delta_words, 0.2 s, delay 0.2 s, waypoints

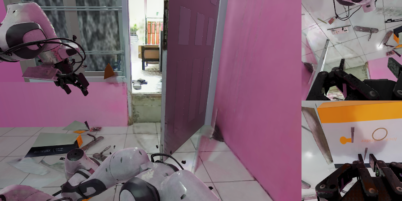R -437 753 677, -31 90 30, -71 0 -71, 20. L -315 188 643, 14 90 41, -95 0 31, 88. Camera 798, 0 32 95, 100 0 0

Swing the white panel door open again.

R right 4 up 52 near 3 tipaway 0 close 1 L down 1 open 1
